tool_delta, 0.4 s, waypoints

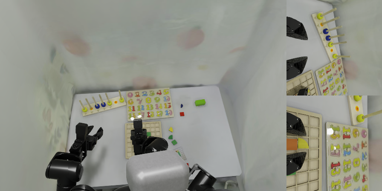R -45 1261 476, -4 76 64, 100 -1 7, 38. L -271 1099 428, 17 61 77, 98 0 -21, 39. Camera 1287, -1 87 50, 100 1 0

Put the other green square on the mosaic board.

R496590450516500482502 L500500500500500500501
